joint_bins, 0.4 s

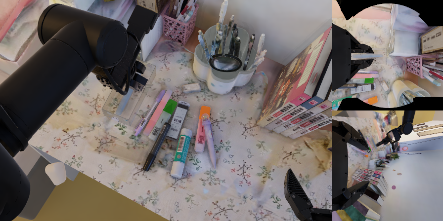R joints 74 -8 -5 -148 -6 -6 1, 269 -238 221, 97 10 -24, 11 -99 3, 108. L joints -76 10 -87 -53 88 64 19, 566 48 43, 27 -8 -96, -59 -80 -9, 22. Camera 155 55 833, 37 -9 -92, -22 -97 0

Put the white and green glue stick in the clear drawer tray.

128 128 128 128 128 128 128 255 125 140 143 105 155 143 160 50
